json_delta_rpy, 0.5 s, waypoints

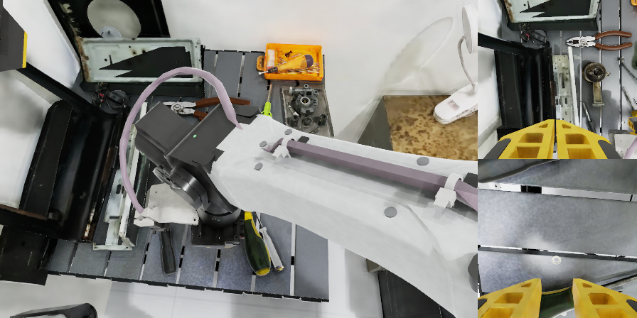R 184 71 59, -1 11 -99, 100 9 0, 21. L 274 270 310, 46 -2 -89, -1 -100 2, 0. Camera 48 3 555, 45 9 -89, 10 -99 -5

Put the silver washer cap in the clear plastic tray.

{"right": {"position": {"x": -1.4, "y": -2.3, "z": -45.1}, "rotation": {"roll": -0.5, "pitch": -0.3, "yaw": -0.4}, "grip": 0.29}, "left": {"position": {"x": 0.2, "y": 0.2, "z": 0.0}}}
